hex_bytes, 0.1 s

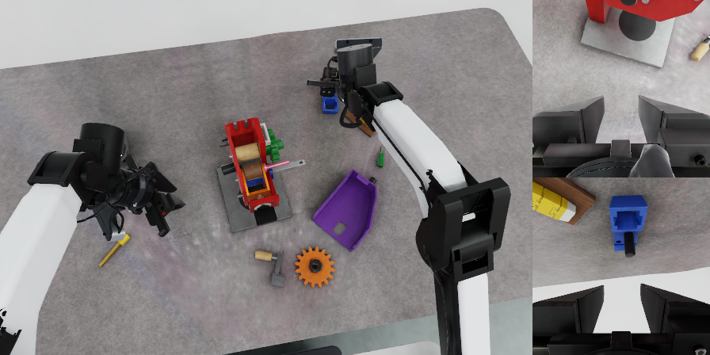R 173 650 518, 1 66 75, -100 -5 6, 38. L -172 626 222, 44 88 18, 52 -9 -85, 35. Camera 748, 0 92 39, 100 0 0

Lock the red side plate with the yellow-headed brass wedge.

80080080080080080095F75A7E67F782873E7A19E5
